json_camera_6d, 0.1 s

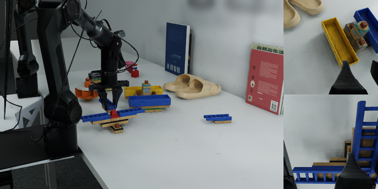R -112 37 1133, 0 95 31, 90 -14 41, 31. L -84 -126 1358, 63 77 5, -23 24 -94, 38. Camera 451, 1 -95 -30
{"right": {"position": [-0.112, 0.037, 1.133], "rotation": [-0.434, -0.279, 0.857, 0.901, -0.137, 0.412], "gripper": 0.031}, "left": {"position": [-0.084, -0.126, 1.358], "rotation": [0.739, -0.588, -0.330, -0.228, 0.243, -0.943], "gripper": 0.038}}

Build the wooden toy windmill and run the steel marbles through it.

{"right": {"position": [-0.114, 0.046, 1.132], "rotation": [-0.436, -0.271, 0.859, 0.900, -0.127, 0.417], "gripper": 0.000}, "left": {"position": [-0.084, -0.126, 1.358], "rotation": [0.739, -0.589, -0.328, -0.227, 0.241, -0.944], "gripper": 0.038}}
